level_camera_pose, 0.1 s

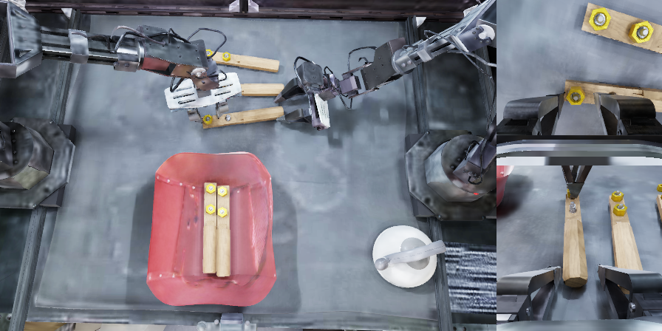R 76 809 395, -85 53 -9, -9 1 100, 40. L -86 790 368, 0 100 2, 96 0 26, 31. Camera 831, 0 95 30, 100 0 0
R519702349415553491491501600040 L478698342500600502596500526031

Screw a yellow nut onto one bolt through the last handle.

R519702349415553491491501600039 L478698342499600502574500568032
